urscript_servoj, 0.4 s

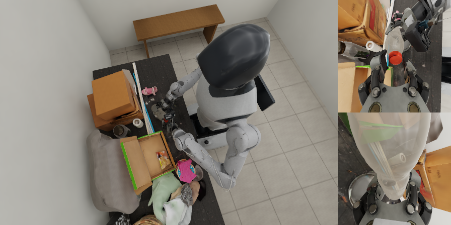R joints -107 -67 75 -125 -130 -24 12, 383 -102 158, 80 46 -37, 55 -36 75, 65. L joints 63 -48 -49 -127 55 -29 -45, 332 -3 235, 28 -77 -58, -95 -15 -26, 40. Camera 366 225 1170, -7 -29 -96, -97 26 0
servoj([-1.8625, -1.1777, 1.3152, -2.1828, -2.2688, -0.4160, 0.2123]) # right
rq_move(118) # right
servoj([1.0997, -0.8460, -0.8566, -2.2122, 0.9516, -0.4992, -0.7934]) # left
rq_move(171) # left

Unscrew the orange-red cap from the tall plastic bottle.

servoj([-1.8627, -1.1778, 1.3140, -2.1825, -2.2690, -0.4180, 0.2119]) # right
rq_move(203) # right
servoj([1.2171, -0.9512, -0.9913, -2.2119, 0.5333, -0.0171, -1.0137]) # left
rq_move(255) # left
